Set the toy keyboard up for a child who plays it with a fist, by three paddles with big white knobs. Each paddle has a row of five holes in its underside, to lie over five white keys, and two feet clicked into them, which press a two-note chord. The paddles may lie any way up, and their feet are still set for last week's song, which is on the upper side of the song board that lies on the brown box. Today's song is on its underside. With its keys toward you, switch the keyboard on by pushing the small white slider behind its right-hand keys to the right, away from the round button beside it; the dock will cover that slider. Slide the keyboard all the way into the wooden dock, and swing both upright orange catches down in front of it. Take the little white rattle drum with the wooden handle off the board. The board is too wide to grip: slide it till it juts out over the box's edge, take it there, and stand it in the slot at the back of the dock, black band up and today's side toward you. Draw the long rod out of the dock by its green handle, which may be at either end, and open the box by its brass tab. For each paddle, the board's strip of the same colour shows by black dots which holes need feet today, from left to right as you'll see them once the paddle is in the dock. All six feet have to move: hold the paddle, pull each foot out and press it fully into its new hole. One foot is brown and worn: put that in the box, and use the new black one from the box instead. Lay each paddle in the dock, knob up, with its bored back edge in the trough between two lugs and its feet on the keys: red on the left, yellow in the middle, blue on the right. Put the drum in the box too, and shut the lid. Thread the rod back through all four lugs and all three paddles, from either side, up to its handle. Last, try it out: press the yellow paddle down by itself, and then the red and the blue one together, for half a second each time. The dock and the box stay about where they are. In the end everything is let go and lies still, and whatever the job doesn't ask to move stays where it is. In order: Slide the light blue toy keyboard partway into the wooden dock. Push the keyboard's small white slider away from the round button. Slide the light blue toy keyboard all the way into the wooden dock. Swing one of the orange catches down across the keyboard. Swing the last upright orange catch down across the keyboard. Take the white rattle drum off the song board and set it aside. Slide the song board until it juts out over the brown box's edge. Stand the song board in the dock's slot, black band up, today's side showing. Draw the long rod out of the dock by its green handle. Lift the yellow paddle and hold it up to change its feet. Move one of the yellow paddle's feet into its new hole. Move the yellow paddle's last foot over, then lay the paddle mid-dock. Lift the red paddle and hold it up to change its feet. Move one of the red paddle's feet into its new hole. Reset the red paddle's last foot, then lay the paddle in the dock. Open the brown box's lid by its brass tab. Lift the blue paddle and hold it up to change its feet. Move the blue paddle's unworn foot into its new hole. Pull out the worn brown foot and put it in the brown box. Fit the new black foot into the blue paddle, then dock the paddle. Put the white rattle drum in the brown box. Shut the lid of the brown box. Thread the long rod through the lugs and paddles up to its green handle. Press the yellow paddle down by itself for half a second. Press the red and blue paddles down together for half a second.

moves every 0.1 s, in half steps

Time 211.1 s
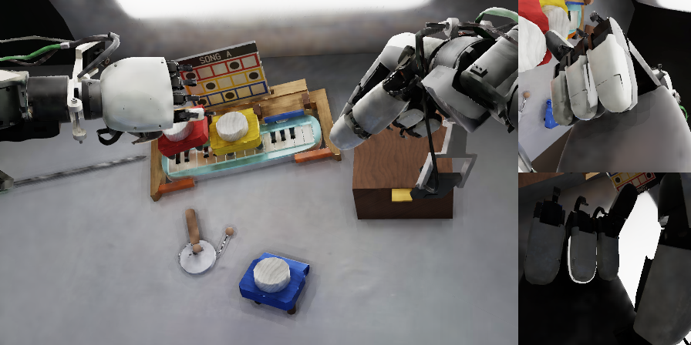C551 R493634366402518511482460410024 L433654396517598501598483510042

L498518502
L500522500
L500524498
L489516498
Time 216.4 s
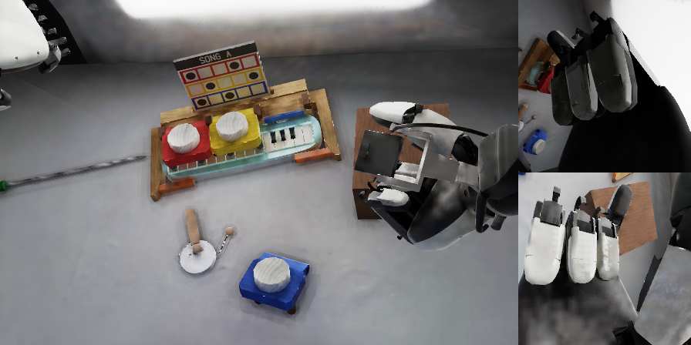C551 R501636362480504598521403508042 L384633405501600500570500572052

R496518490473522521500
R496518490475522522500
R498518490473522523500
R499518492473524521500
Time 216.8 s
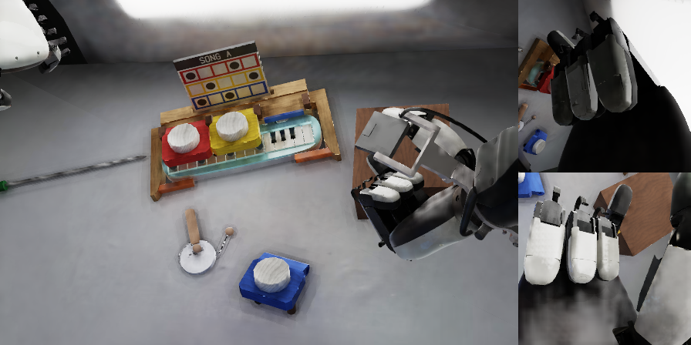C551 R503638362496519598538410519042 L384633405501600500570500572052

R499516492473524521500
R496518490473522521500
R494518491473522521500
R497518492475522520500
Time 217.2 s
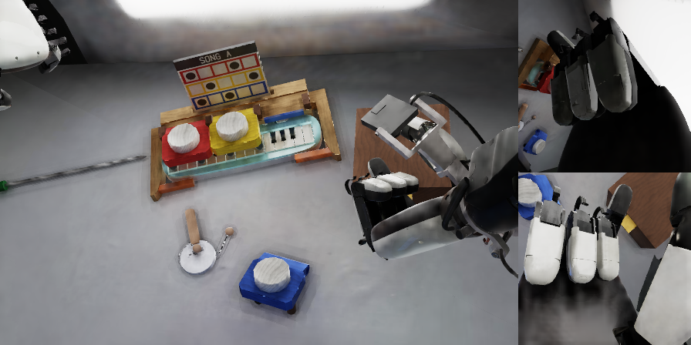C551 R503641361509536593555420525042 L384633405501600500570500572052

R494516491475522522500
R499518492473522523500
R499518494473522521500
R499518494475522520500
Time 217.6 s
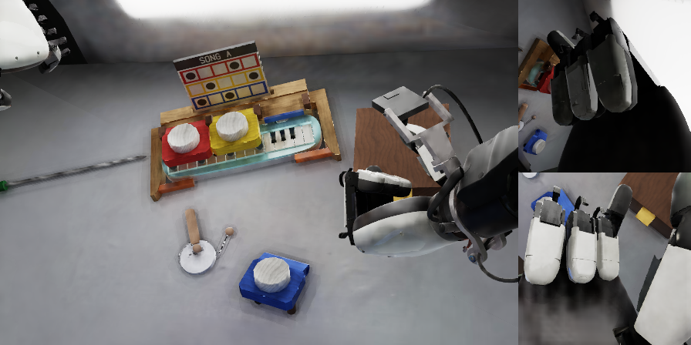C551 R503643360517553583571435527042 L384633405501600500570500572052

R501516496475524520500
R501518494473524521500
R499516496475522520500
R499516496475522520500
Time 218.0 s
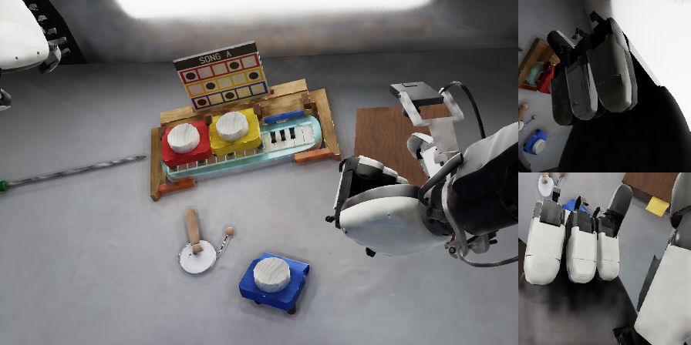C551 R504646360521570569584451523042 L384633405501600500570500572052

R501516496475524520500
R501516494475524522500
R501518494473522523500
R501518496473522521500
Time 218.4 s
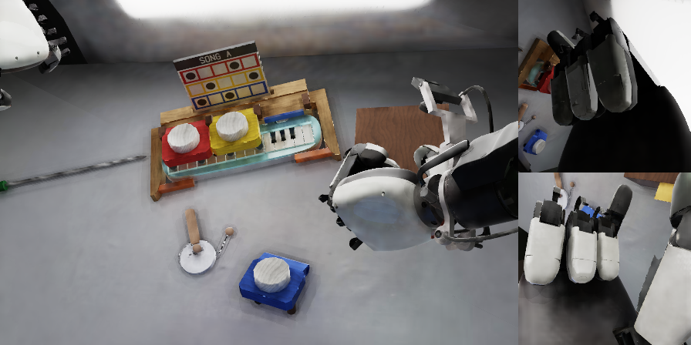C551 R505649360520584551594469515042 L384633405501600500570500572052

R502516498475522520500
R499516496475524520500
R501518496473524521500
R501516496475522522500
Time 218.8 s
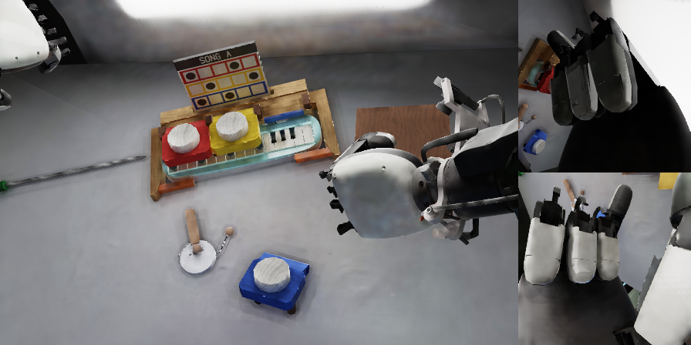C551 R505651359513594533599485502042 L384633405501600500570500572052

R502516498475522522500
R503518495473522521500
R501518496475522520500
R500512498486512513500
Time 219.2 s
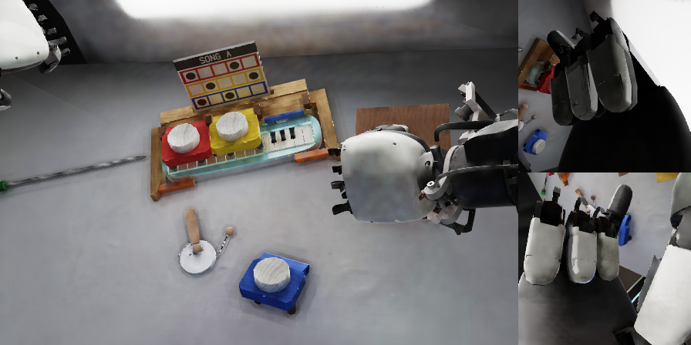C551 R506654359503599516599499488042 L384633405501600500570500572053

R500506498495504505500
R497504496
R497504494
R497504496
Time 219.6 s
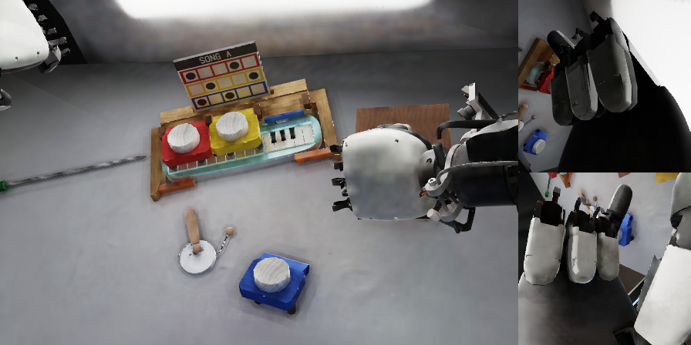C551 R506654359502599515599500486042 L384633405501600500570500572053

R499504496
R497502496
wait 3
R500516502
R500530502
R498532502
R498526502
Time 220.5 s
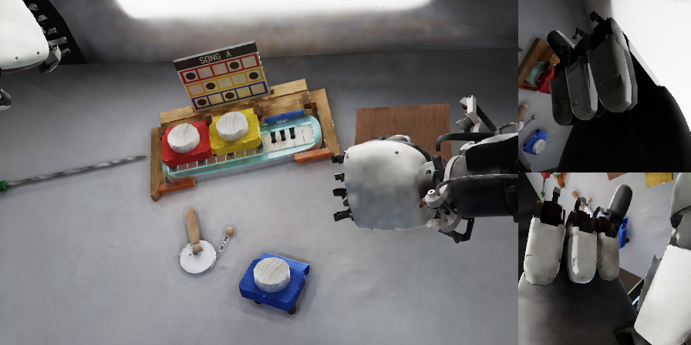C551 R506659359502599514599500487042 L384633405501600500570500572053

R499520504
R500518502
R498518502
R498516502
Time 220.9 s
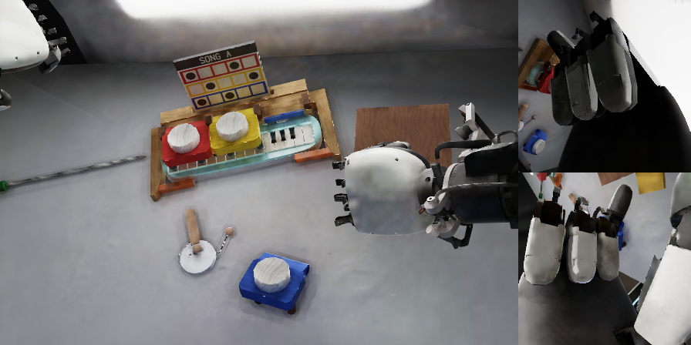C551 R506662360502599514599500487042 L384633405501600500570500572053

R500512502
R500510502
R500510502
R500506502500500500495
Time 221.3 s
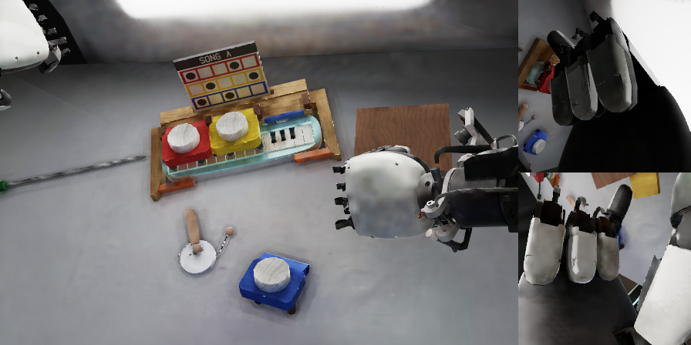C551 R506664360502599514599500487042 L384633405501600500570500572053

R500502500500498500495
R500500500500500500492
R502500502500500500492
R500500500500500500492
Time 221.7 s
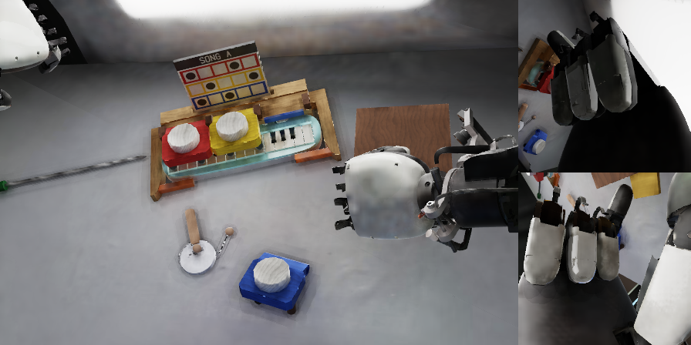C551 R506664360502599514599500487037 L384633405501600500570500572053

R502500502500500498492
R500500500500500500492
R500500500500500500492
R500500502500500500492
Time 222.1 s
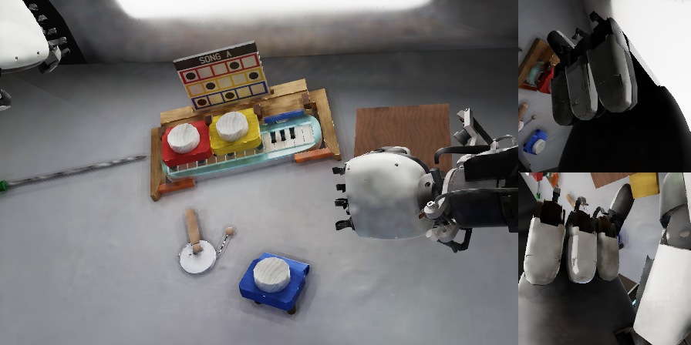C551 R506664360502599514599500487029 L384633405501600500570500572053

R500500502500500500492
R500500500500500500492
R500500500500500500492
R500500500500500500492
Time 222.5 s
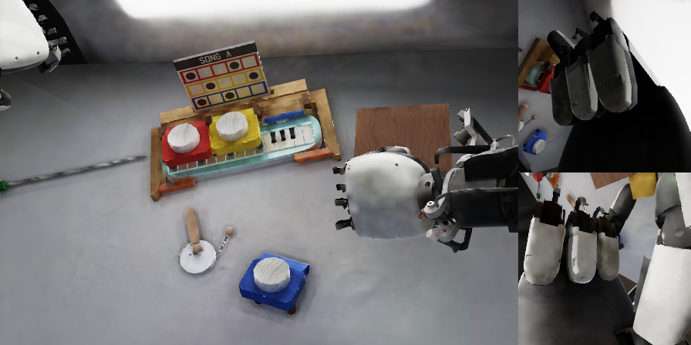C551 R506664360502599514599500487022 L384633405501600500570500572053

R500500500500500500495
R500500500500500500495
R500500500500500500506
hold
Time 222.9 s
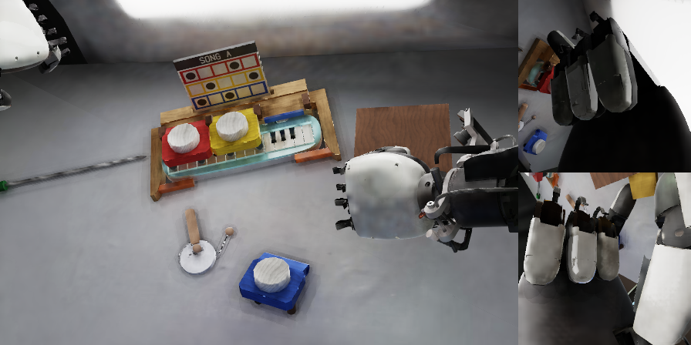C551 R506664360502599514599500487022 L384633405501600500570500572053

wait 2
R502478502504500499500
R505458503506500497500
R502438510508500499500
R502424514510500500500
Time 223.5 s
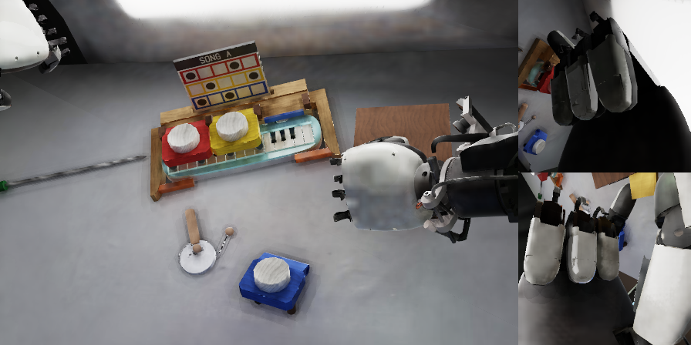C551 R506658360504599515599498487022 L384633405501600500570500572053

R504418524512500500500
R505416532514500500500
R507418543516500499500
R509420551516500499500
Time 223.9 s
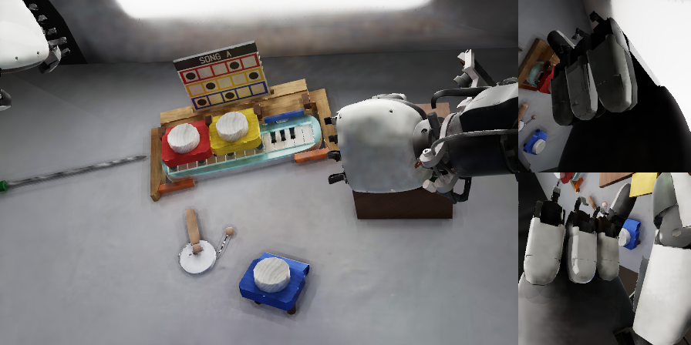C551 R507645365504598520599498487020 L384633405501600500570500572053

R504428558514498502500
R501432565516498501500
R504442570514498500500
R507448576514500500506
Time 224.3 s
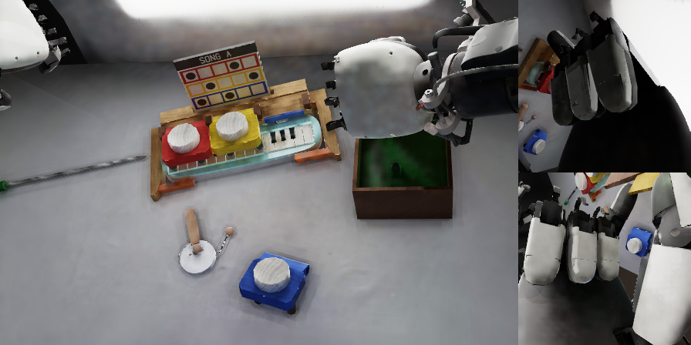C551 R508634376504596526599499488019 L384633405501600500570500572053

R508456582516500499500
R508464582514502498500
R505478554508502499500
R505484556510500498500
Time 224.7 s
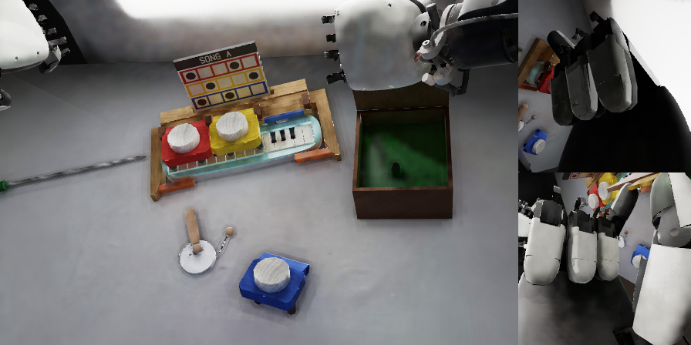C551 R509629388505595532599499488017 L384633405501600500570500572053

R505486568512500498506
R505490554508502501500
R503498554506500501506
R504504560506500501500
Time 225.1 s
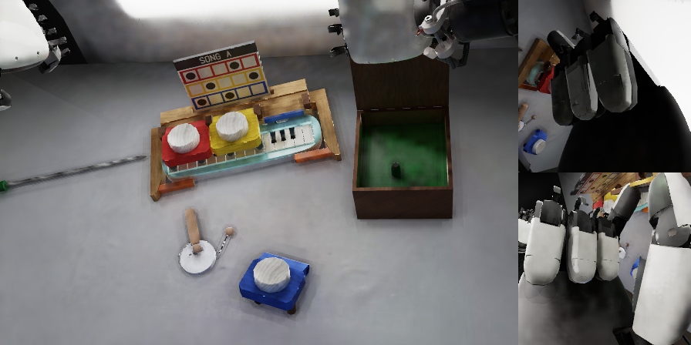C551 R511627399505592538599500488013 L384633405501600500570500572053

R505506552506502499506
R501510542
R500512538504500499506
R504512536
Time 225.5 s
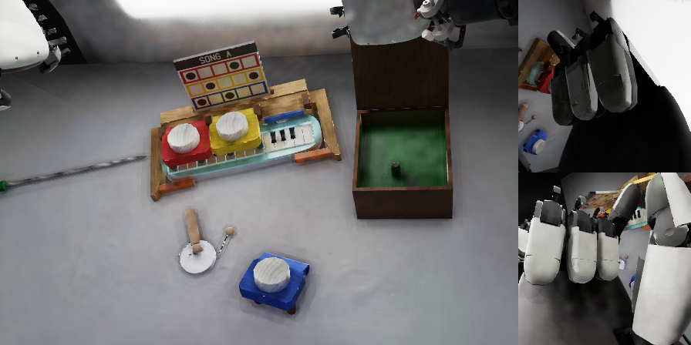C551 R512628407505591541599500487010 L384633405501600500570500572053

R503512528502500500506
R500510524
R501510520502500500506
R501508518
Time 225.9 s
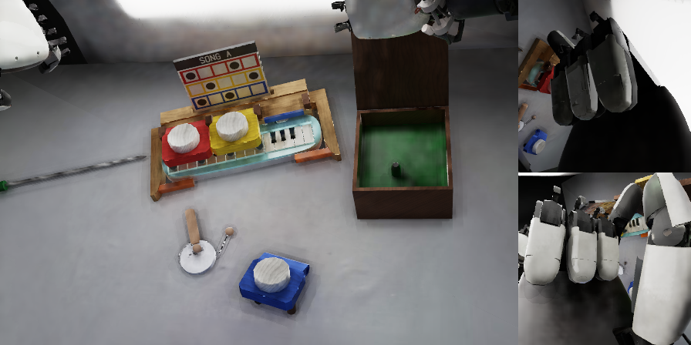C551 R512630411505591542599500488006 L384633405501600500570500572053

R501508516502500500506
R503508516
R502508514502502500506
R502506510
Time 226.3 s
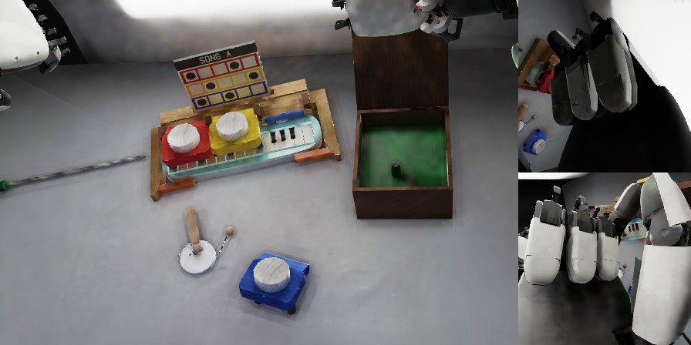C551 R512631414505590543599501488003 L384633405501600500570500572053

R503504506502500498506
R504502501
R504502501500502500506
hold
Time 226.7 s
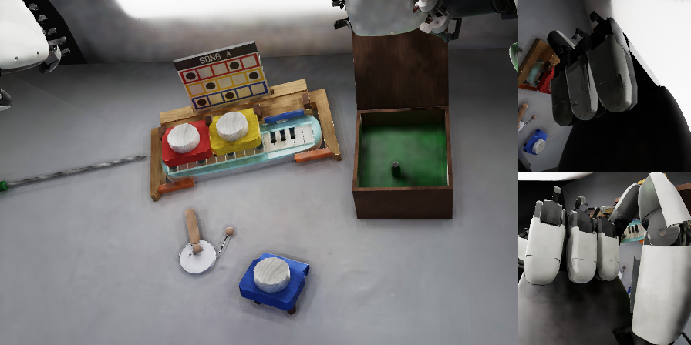C551 R512631414505590544599500487000 L384633405501600500570500572053

hold
hold
hold
R500500500500500500540 L523508482498508500508
R500500500500500500540 L547514464496518501508
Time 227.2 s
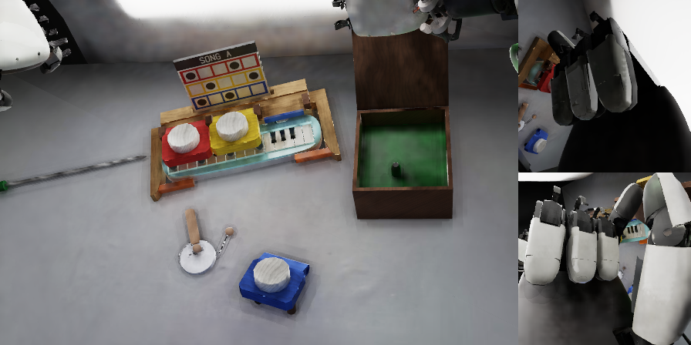C551 R512631414506590543599500487012 L386633404500600500571500570054

R500500500500500500540 L561520453492524499507
R500500500500500500528 L550518461492520499505
R500500500500500500518 L549516463494520499505
R500500500500500500512 L554518460494522499505
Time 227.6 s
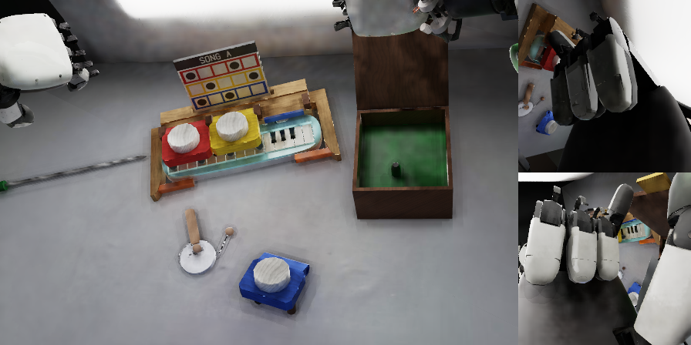C551 R512631414506590543599500487039 L396636397500600496581502559056

R500500500500500500508 L561522455494524499500
R500500500500500500507 L549518463494518501500
R502488500500500500506 L550518461494518499500
R504474499500500500505 L556518458494524499500
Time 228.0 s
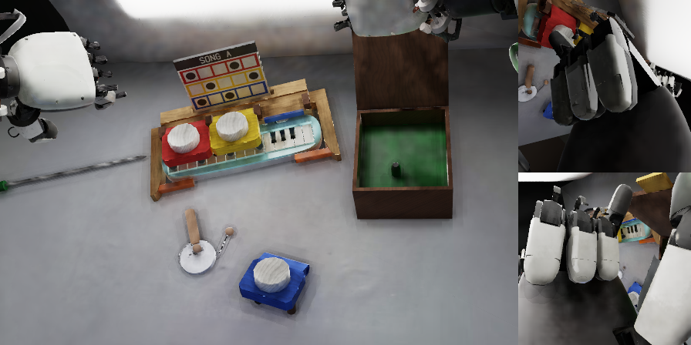C551 R512631414506590543599500487042 L405639390500600493588503547056

R504464501502500500505 L563522451492524499500
R504472501502500500505 L545516466494518501500
R506476501502500500505 L547516466494518499500
R502472502 L552518461494522499500
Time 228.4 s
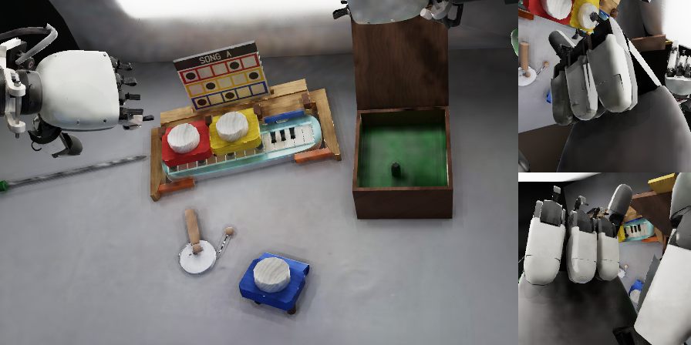C551 R513626415506590543599499487042 L414642383499599490594505535056

R500464502 L559522453494524499500
R500474502 L547516464494518499500
R502488500 L548516461494518499500
L554518458494522501500
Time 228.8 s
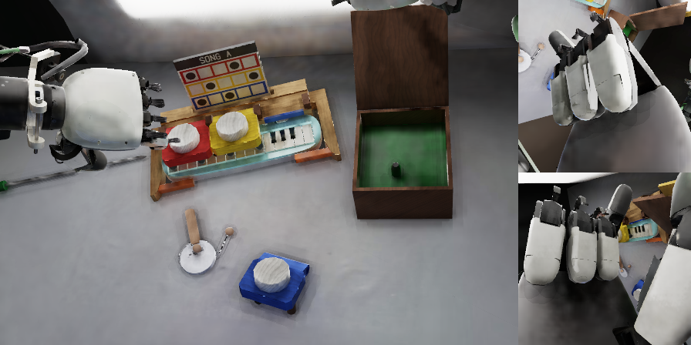C551 R513622415506590544599500487042 L423645376498599487597505523056

L561522451494526499500
L547516464496520499500
L546516462494518499500
L554518458494522501500
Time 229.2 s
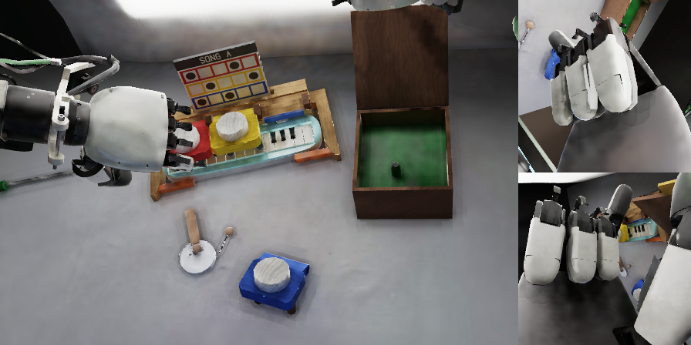C551 R513622415506590544599500487042 L432647369496599484599505510056

L561520453492524501500
L549516463494518499500
L549516463496520499500
L554520460494524501500
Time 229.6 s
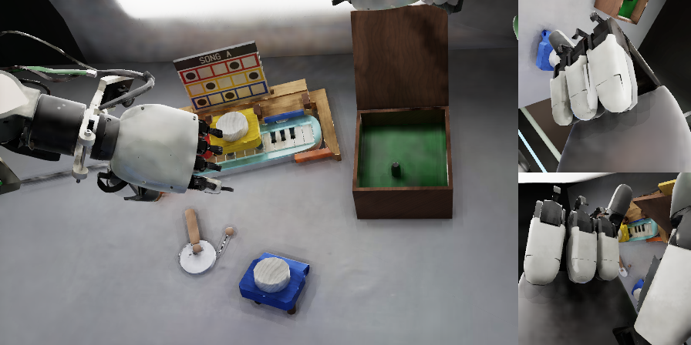C551 R513622415506590544599500487042 L441650362494598482600505496056

L559522455494526501500
L567524452494526499500
L567524452494526499500
L563522453494526499500
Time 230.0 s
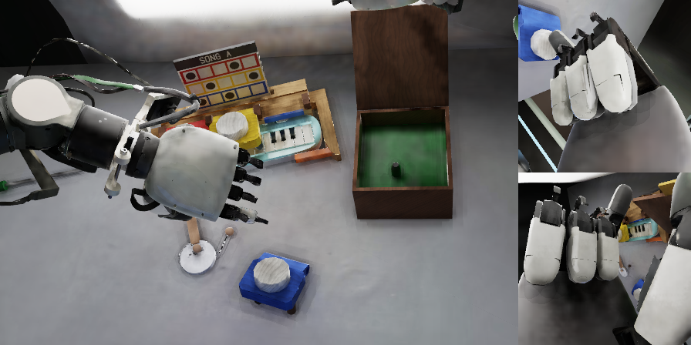C551 R513622415506590544599500487042 L453654354491597479598504480056

L547516464494518501500
L537514469494514501500
L534512476496514501500
L531510479498514500500
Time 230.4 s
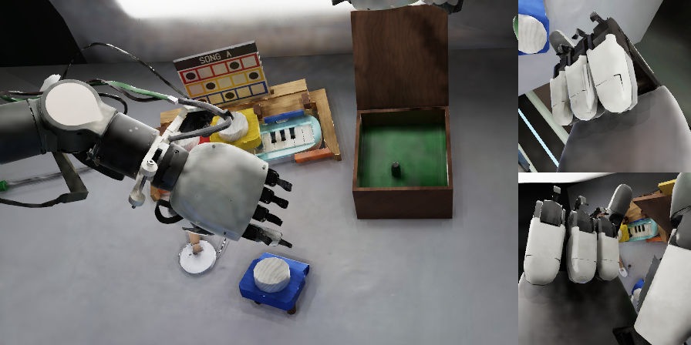C551 R513622415506590544599500487042 L459656349489597477595504470056

L529510479498512498500
L523508482498510498500
L518508487498506500500
L514508487498506500500
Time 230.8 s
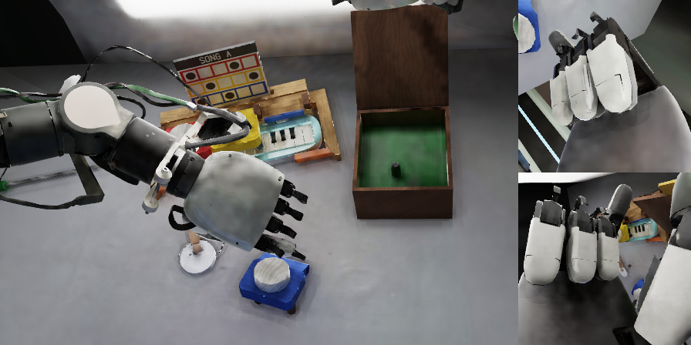C551 R513622415506590544599500487042 L463657346488597478593503465056

L514506487498506500500
L512506488498506500500
L514506489
L509506492
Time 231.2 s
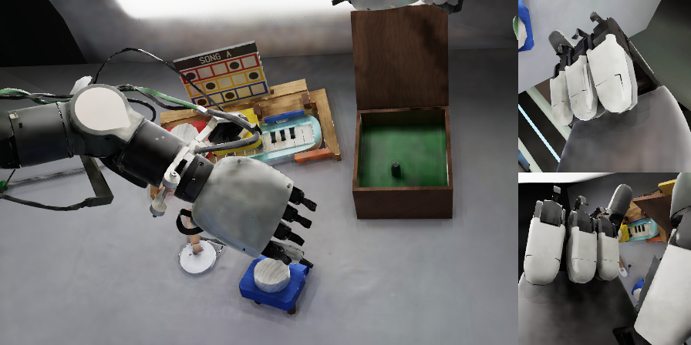C551 R513622415506590544599500487042 L465658344488597477592502462056

L505504495
hold
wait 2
L499520496
L497534492
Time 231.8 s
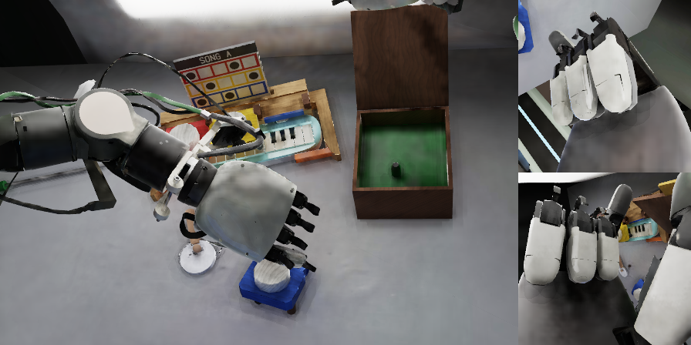C551 R513622415506590544599500487042 L466659344488597478592502461056

L494536489
L496530490
L499524494
L497520494
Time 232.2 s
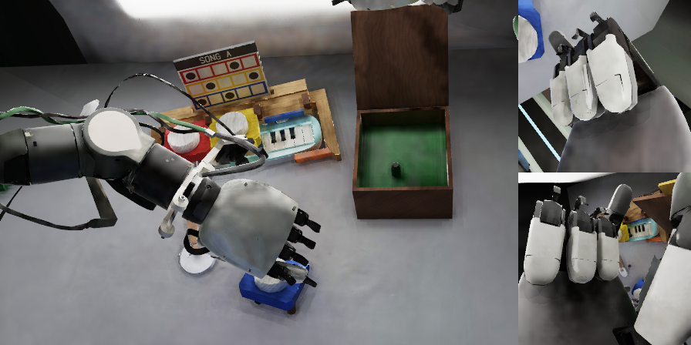C551 R513622415506590544599500487042 L465665342487597477592503461056

L497518494
L497516496
L497516496
L499514496
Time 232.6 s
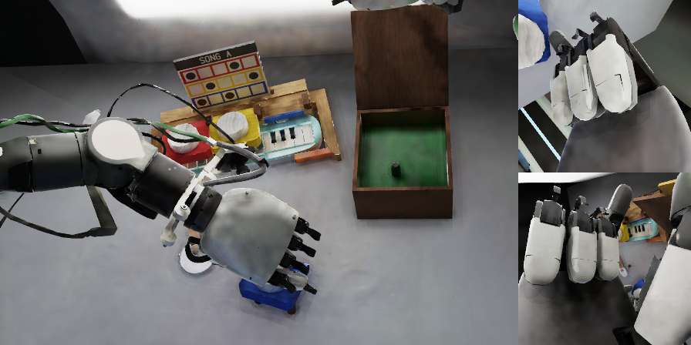C551 R513622415506590544599500487042 L465668342487597477592503461056

L499514496
L500508498498502500460
L500504498498500500460
L500500500500500500460
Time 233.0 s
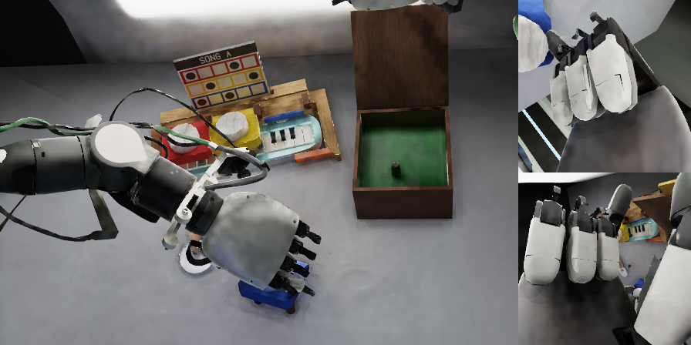C551 R513622415506590544599500487042 L464669342487596477592503461042

L500500500500500500462
L500500500500500500462
L500500500500500500462
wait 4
R497498470509494490486 L498472500
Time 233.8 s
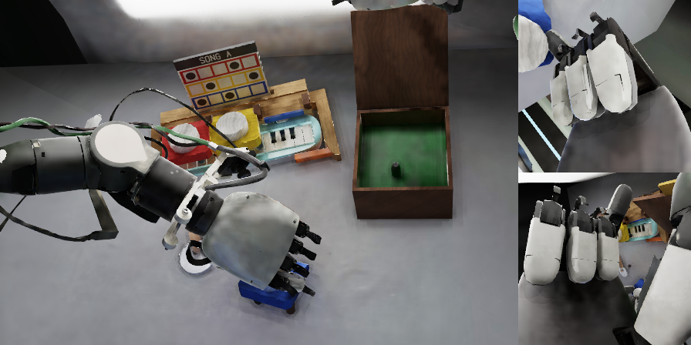C551 R513622414507589545599499488042 L464669342487596476592503461042

R496494442519486479486 L494442503
R501496447513488484492 L499448504
R508498442511490484500 L497458519487492498490
R507496436519488479500 L494464523472484503490
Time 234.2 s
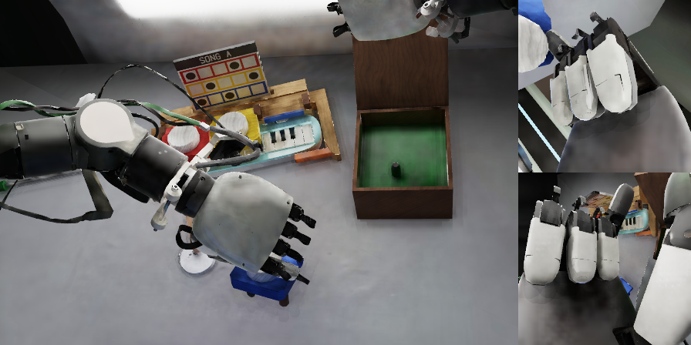C551 R511620404513582556599488496034 L464661341487594469593501463042

R505498446513490484500 L496472525482486501490
R502500443513490484500 L499470533484484499490
R503494437520488476500 L493466530472482501490
R501500445511490484500 L496474523480488499490
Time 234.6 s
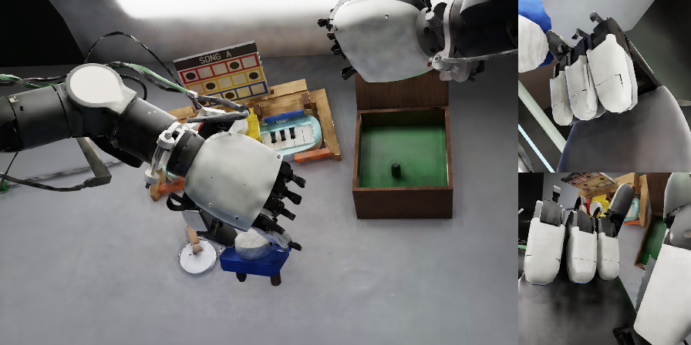C551 R510619393517573566597475503034 L462655346490587453597497474042

R503498445511490484500 L495474531482486501490
R505494436519488479500 L493468528472482503490
R503498447513490484500 L499472520480488499490
R503498445513490482500 L497474529482486499490
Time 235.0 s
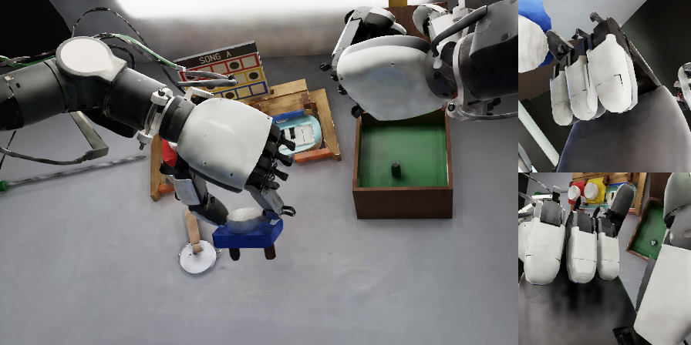C551 R510618384519565574593465507034 L461651351494580441599496484042

R503492437520486476500 L493468528474482500490
R501498447511490484500 L496474523482488499490
R505500446511490484500 L496474527482486499490
R506494438521488478500 L494468525472482501490
